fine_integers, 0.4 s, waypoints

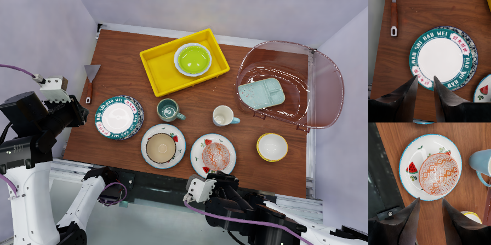R 91 -119 195, 40 44 -80, 92 -18 36, 30. L 246 377 219, 70 12 -71, 17 -98 1, 22. Camera 134 -12 794, 20 5 -98, 15 -99 -2
9060,-11923,19529,-21684,-19661,-9625,3036,24585,37671,21852,-28371,-2548,-11780,2157

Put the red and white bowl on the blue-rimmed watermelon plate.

8595,-13739,19735,-22194,-20054,-8946,3014,24488,37704,21799,-28369,-2556,-11675,2188
